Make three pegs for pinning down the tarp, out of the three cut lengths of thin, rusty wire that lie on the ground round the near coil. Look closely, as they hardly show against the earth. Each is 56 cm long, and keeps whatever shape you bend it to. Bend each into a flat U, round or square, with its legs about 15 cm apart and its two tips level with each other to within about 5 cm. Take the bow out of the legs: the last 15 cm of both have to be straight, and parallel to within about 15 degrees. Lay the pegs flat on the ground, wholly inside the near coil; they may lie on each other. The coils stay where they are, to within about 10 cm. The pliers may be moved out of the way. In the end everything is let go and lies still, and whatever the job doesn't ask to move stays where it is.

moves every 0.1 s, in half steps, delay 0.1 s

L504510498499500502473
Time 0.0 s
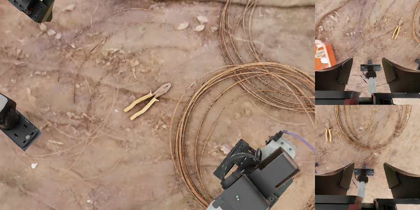C572 R552738281528589535577501437087 L420738397533588533575497434087

L505520496498498503473
L513548492494496505483
L521568488492494504500
L533594482491492506500
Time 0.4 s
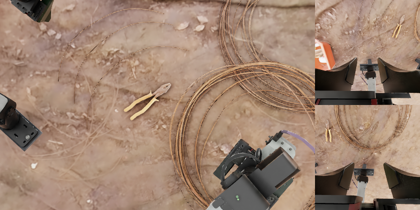C572 R552738281528589535577501437087 L421746396529592528575496434060

L539606481493488507500
L545616483494486508500
L547620487494484508500
L549626491494482508500
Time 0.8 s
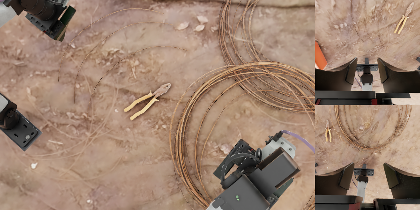C572 R552738281528589535577501437087 L427767390521596519577496437060

L552632493491482509500
L553642492490482510500
L553646489489482512500
L552644486490482510500
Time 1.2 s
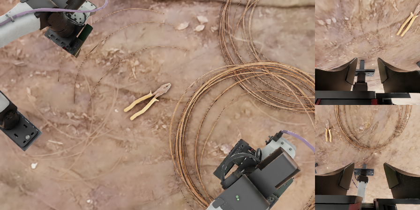C572 R552738281528589535577501437087 L432786387514598513581497441060

L552644486490482510500
L551642485489482512500
L549640484487482511500
L540622482490484510500
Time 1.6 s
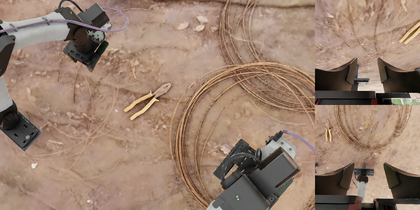C572 R552738281528589535577501437087 L441813384505600505585498447060

L533604482491486509500
L525570486494488505500
L520548490495492504500
L516522495496494502500
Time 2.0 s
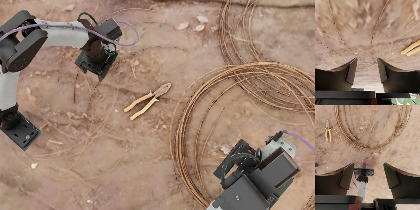C572 R552738281528589535577501437087 L444827382501600501587500451060

L514508495
L509502494
L504502491
L503502490
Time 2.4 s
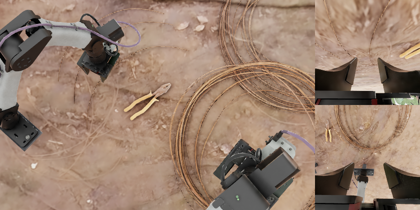C572 R552738281528589535577501437087 L446829383501600502588500452060

L503502490
L500502490
L494502491
L491500491
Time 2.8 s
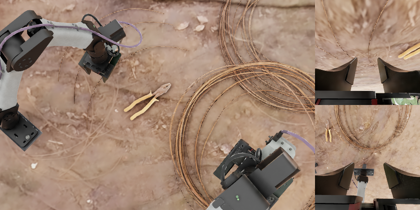C572 R552738281528589535577501437087 L447829382502600502588500453060

L491498491
L492498494
L494498495
L497500498
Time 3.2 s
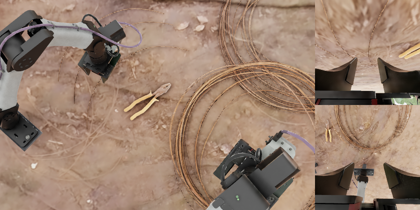C572 R552738281528589535577501437087 L446829382500600501588500453060

hold
hold
hold
hold
L499504494502498497480
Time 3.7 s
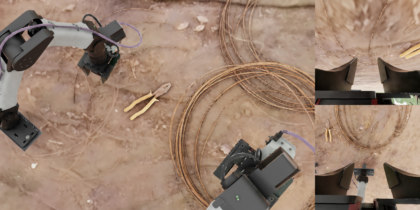C572 R552738281528589535577501437087 L446829382500600501588501453060

L497508490505498496480
L492520477512494494488
L489530467520490490500
L494536471526488484500
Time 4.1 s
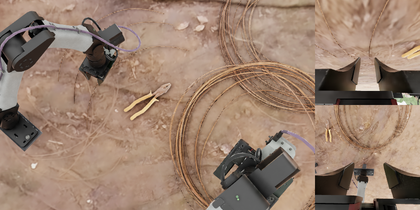C572 R552738281528589535577501437087 L443832377498600499589502454041

L509530487534486477500
L526524512535488476500
L532520523532488476500
L534512532528490478500
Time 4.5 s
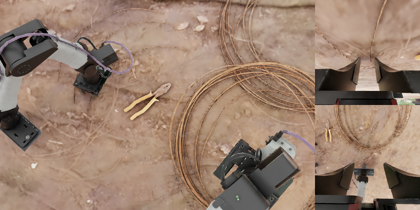C572 R552738281528589535577501437087 L439839369499600505590503457041

L528512530523492482500
L528512530522494484500
L528512530522496484500
L528512530522496484500
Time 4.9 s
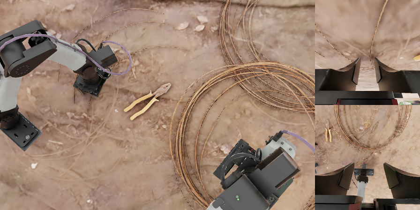C572 R552738281528589535577501437087 L439839369500600506591503458040

L528512530522496484500
L529512531521496485500
L528512530521496485500
L528512530521496485500
L528512530521496485500
L528506530521496485520
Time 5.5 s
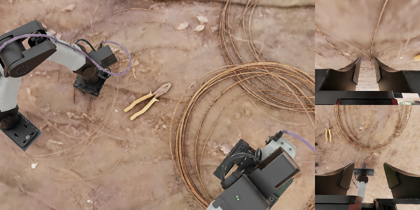C572 R552738281528589535577501437087 L439839369500600506591502458040

L528500530521496485520
L527484527521496485513
L525468520518496486500
L521452518518496486500
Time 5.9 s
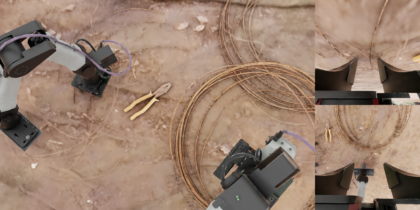C572 R552738281528589535577501437087 L440839370501600508591502459059

L517436515517496487500
L506440509515496493500
L492452501510496500500
L487470501508498503500
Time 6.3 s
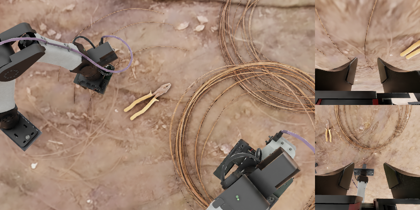C572 R552738281528589535577501437087 L444832371508599513592498460059

L489480505509498501500
L494482508508498499500
L499482512510498497500
L499482512510498497500
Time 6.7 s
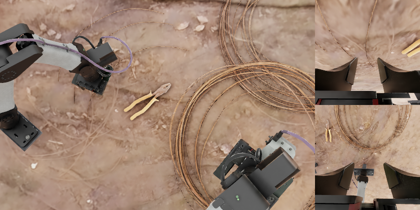C572 R552738281528589535577501437087 L442831370506599512592499460059

L501482513511498495500
L500486510510498497500
L496494505506498499500
L494502501
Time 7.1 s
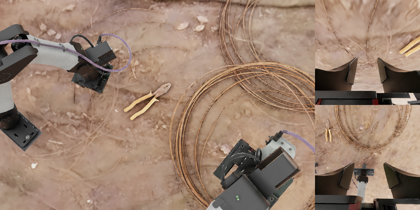C572 R552738281528589535577501437087 L443828371507599516592499461059

L496504499
hold
L503502502
L504500501
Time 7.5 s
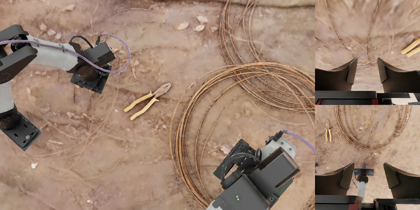C572 R552738281528589535577501437087 L442828371506599516592500461059

L504500501
L503500502
L503500502
L504500501
L504500501
L503506502500502500481
L504512505500502500481
L503526510500504500488
L505540514
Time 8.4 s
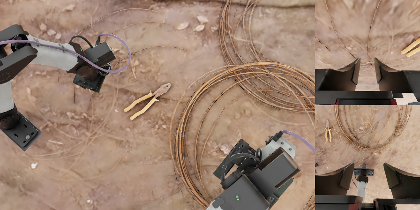C572 R552738281528589535577501437087 L442829371507598516592500461041

L501556516
L499564514498506503500
L499556514
L501548513
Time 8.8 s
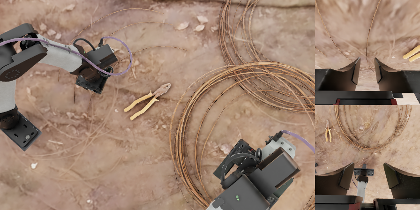C572 R552738281528589535577501437087 L443836372506599516591501459041

L501538513
L499532509
L493526507
L491520506
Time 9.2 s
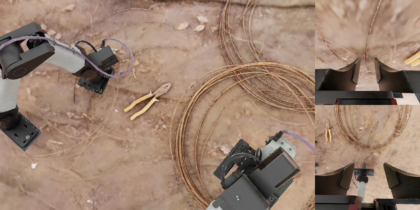C572 R552738281528589535577501437087 L444838373508598517591500459041

L491518506
L491518506
L489518505
L491518506
L491518506
L489518505
L491518506498500503460
L489518505498500503460
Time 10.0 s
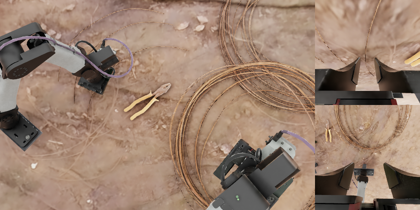C572 R552738281528589535577501437087 L444839373508598517591499458031

L488518503498500503479
L486518502
L486518502
L486518502
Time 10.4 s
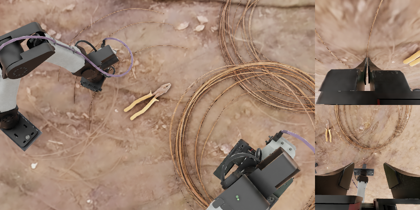C572 R552738281528589535577501437087 L445839373510598516591498459002

L486518502
L486518502498500506499
L486518502
L486518502
L486518502498500506499
L486518502498502506499
L486518502498502506499
L486518502498500506499
R500500500500500500483 L486512502500502507499
R500500500500500500483 L486506502500502507499
R496504502499498502489 L490488503500500507499
R490508503 L495468504500500507499
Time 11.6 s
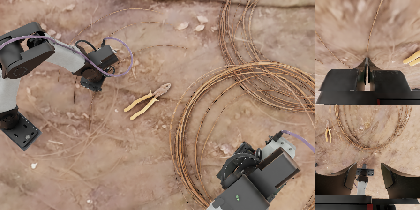C572 R552738281528589535577501437070 L445839373510598516591498459002

R480520508496494505500 L510436507
R469532509494492505500 L524402508
R452542515493488507500 L542372511
R443544518493486507500 L551356508
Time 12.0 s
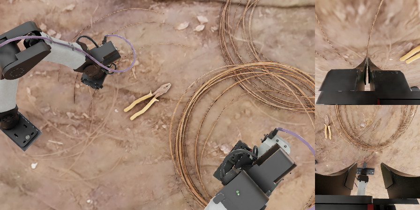C572 R548744283522592533580502441070 L448830376509598516591499459002

R439546520493486507500 L546364498499506504499
R440548518491488506500 L534376487497514508499
R440552518491488506500 L516400482495526511499
R440552518491488506500 L507416480495540511499
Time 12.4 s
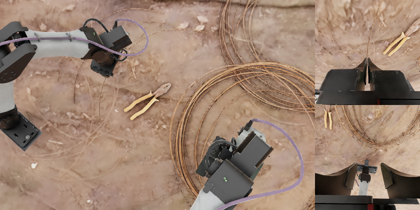C572 R538752286513595529586504448070 L458814379511598518590497456002

R441552519491488506500 L500436480495558511499
R441552519491488506500 L498452479494572508499
R441554519491488506500 L498462479494584505499
R440556518491488509500 L501468478494590505499
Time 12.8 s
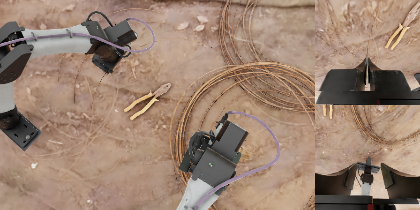C572 R527761290505597524590506457070 L459808379510598515576502436002

R440556518490488510500 L507468480493592503499
R440558518490488510500 L511468481493594500499
R438562521487488511500 L510472483492594501499
R436568520485488514500 L509474481492594501499
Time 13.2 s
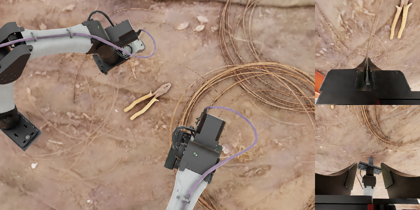C572 R517771293499598518594508467070 L459806378513599508539503408002

R435570522484488515500 L510476480492594501499
R433568521484488515500 L510478480490596503499
R430568521485488517500 L508480479490594503499
R429568520485486517500 L508482479490592503499
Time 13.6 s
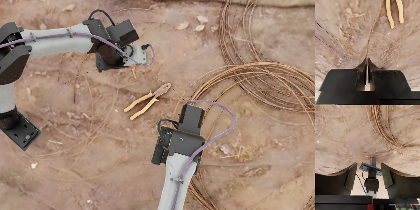C572 R507781297492599510596510475070 L460803378514599502498503400002

R436572513487490515500 L505488476489582505499
R443574511489492515500 L505488476489574505499
R458576504491494513500 L505490476489556505499
R468578504492496511500 L505490476489544505499
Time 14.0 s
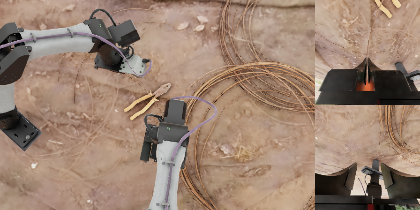C572 R499792300487599505597514481070 L460802378512599497464502407002

R477572501494500508500 L504492474490528503499
R482564497495500506500 L504492474490520503499
R485548497496500505500 L503492475490512503499
R488536496496500505500 L503492475490508503499
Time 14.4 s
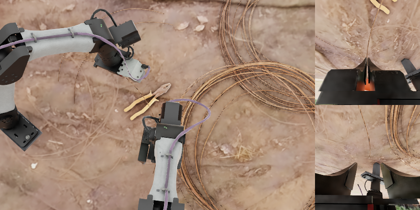C572 R498802301486599505597515482070 L460802378511599496455502411002

R487524493496500505500 L503492475490506503499
R487516488494502505500 L503492475490506503499
R486512485493500507500 L502494480492506501499
R486510482491500506500 L499498484493504503499
